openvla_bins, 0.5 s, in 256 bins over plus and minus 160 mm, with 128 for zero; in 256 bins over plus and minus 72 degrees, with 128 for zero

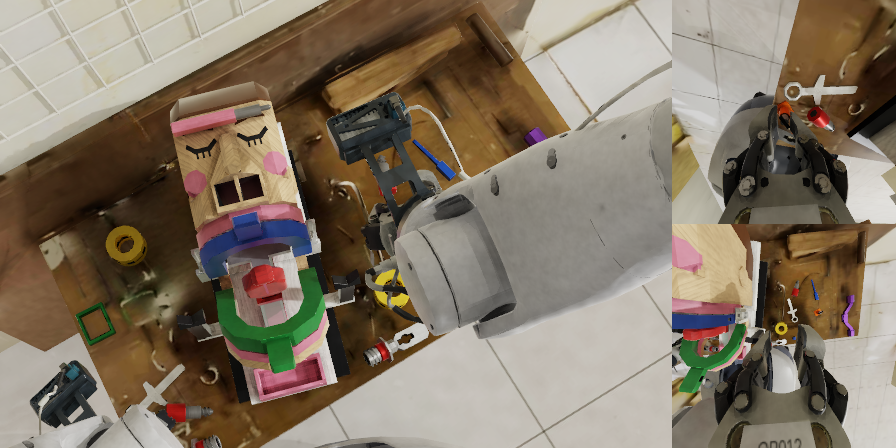R 62 -17 881, -16 -19 97, 92 -39 8, 31. L -230 255 1062, -15 11 98, 69 -70 18, 14. Camera 1114, 0 -26 -97

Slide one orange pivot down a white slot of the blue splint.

128 128 128 128 128 128 65 134 114 79 128 139 122 0
